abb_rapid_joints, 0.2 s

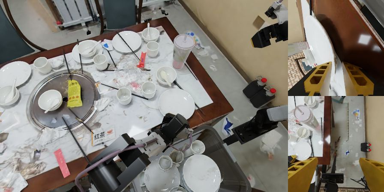R joints -13 76 99 -84 -7 -12, 270 -432 627, 49 1 -87, 1 -100 -1, 94. L joints -72 113 55 8 -19 69, 195 -26 325, 51 -48 -72, -51 50 -70, 22. Camera -9 201 1100, 43 -18 -88, -39 -92 0
T_ROB_R: MoveAbsJ [-13.3,76.0,98.8,-84.5,-6.8,-11.8], vmax, fine, tool0;
T_ROB_R: g_MoveTo 94.0;
T_ROB_L: MoveAbsJ [-71.9,112.7,55.2,7.7,-19.5,68.9], vmax, fine, tool0;
T_ROB_L: g_MoveTo 22.5;

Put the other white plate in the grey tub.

T_ROB_L: MoveAbsJ [-72.0,113.3,56.6,7.4,-18.7,69.0], vmax, fine, tool0;
T_ROB_L: g_MoveTo 22.0;
